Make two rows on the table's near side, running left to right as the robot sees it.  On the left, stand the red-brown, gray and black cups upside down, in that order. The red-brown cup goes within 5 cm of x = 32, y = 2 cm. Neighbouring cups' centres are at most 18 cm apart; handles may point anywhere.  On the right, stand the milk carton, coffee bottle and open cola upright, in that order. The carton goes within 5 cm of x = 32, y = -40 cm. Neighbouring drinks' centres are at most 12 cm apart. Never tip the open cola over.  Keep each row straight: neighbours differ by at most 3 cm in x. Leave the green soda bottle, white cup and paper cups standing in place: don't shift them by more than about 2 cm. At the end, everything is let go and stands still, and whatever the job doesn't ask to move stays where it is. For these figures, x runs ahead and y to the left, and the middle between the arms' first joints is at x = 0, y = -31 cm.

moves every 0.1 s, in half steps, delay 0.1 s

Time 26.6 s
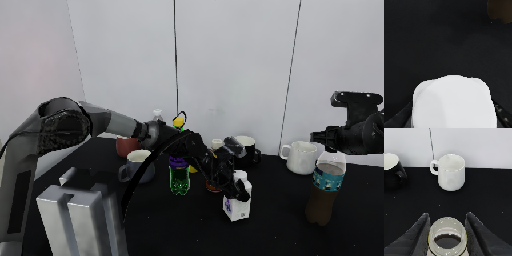C524 R581570380516550585599498483031 L532612391564574518529497404053

R505534503 L502522510505498497490
R505528503 L501514512505498497490
R505524503 L501510512506496499490
R505520503 L499510511504496499490
R505520503494500500490 L499508513504496499490
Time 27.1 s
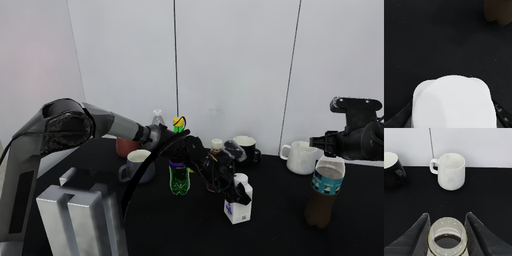C524 R581572380516549586599498483031 L533614391566573517528497404053

R503520503494500500490 L499510511
R503520503494500500490 L499510511
R502520501 L497508511
R502516501 L498508507
R502510501 L497508505
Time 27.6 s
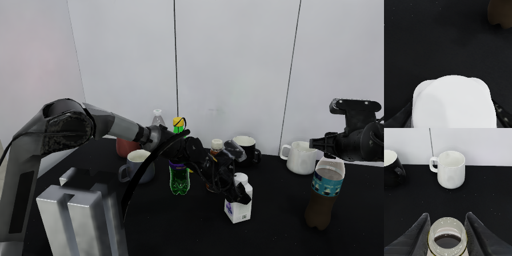C524 R581573381516550585599498483031 L533614392566573519529499404053

R500504502 L497508503
L497506503
L497506503
L496506501
L498506500
L498506499
L498504499
L498504499
L498504499
L500504498
L500504498
hold
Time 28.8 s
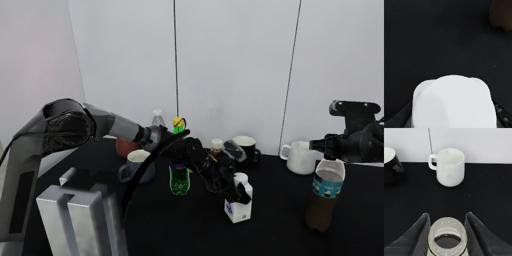C524 R582574381516551584598498483031 L533615392566572520530499405053

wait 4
R500504498498500500540 L498506499500500502538
R500508498496500501540 L498506499499500502538
R499508496496500501533 L498504499499500502530
R498520490492500502513 L500492500500500498510
R497522480490500502500 L495480497
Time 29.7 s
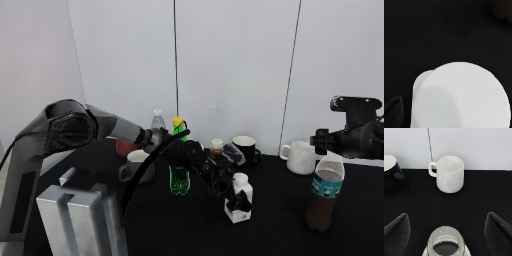C524 R582572382516548586598498482069 L532617392564574520530499405089

R495518472490500502500 L490472494
R490510459490500502500 L482456492
R489508447486500503500 L475438492
R485506432484500504500 L464428486
R483504424484500504500 L456424482
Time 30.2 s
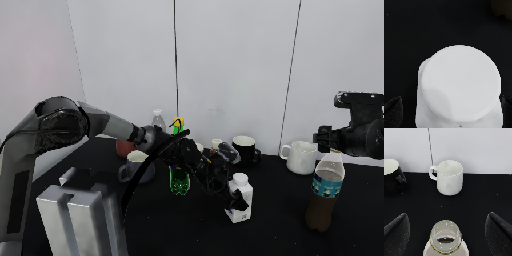C524 R581567377517546587598497483069 L528615391564574520531499405089

R479492441484496504500 L451422477
R476486463484492504500 L448418474
R470484497484488504481 L450420471499502496500
R464486519484482502481 L451422471500502494500
R456498548481478505490 L456430472500502494500
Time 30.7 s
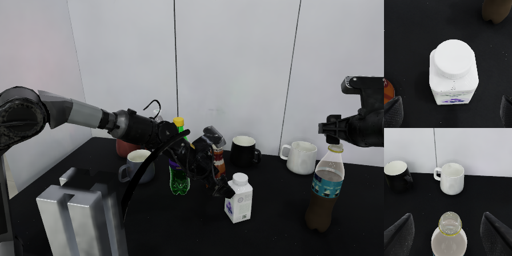C524 R578559371515546587599496485061 L519603388565573521530500405089

R452516572474474504500 L460434473500500494500
R445538592471472507500 L465438474
R439552604471472507500 L465440474500500494500
R436574615469472510500 L467444475500500494500
R433584620472474511500 L469448475500500494500
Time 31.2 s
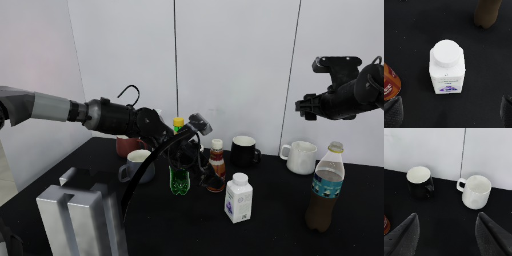C524 R570554388501551586600496501051 L511593384567571521531499405089

R430598625472474511500 L474452478
R431606627474476513500 L474456478500500494500
R430612625478478512500 L476458479
R432618622480480511500 L478460479
R433620612484482512500 L483462480499502494500
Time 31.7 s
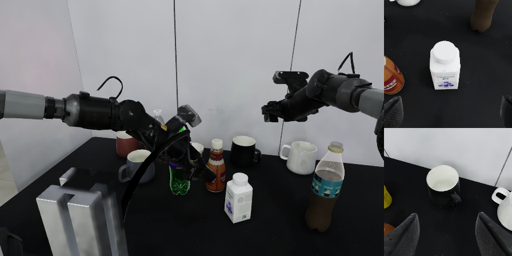C524 R558569417484561578598503517051 L506586381569569523532499405089

R437620602484484512500 L484466479
R442614589486488512500 L487468481
R445608578488490511500 L489470482499502494500
R452596557490490509500 L490472484
R459588543490492509500 L492474484
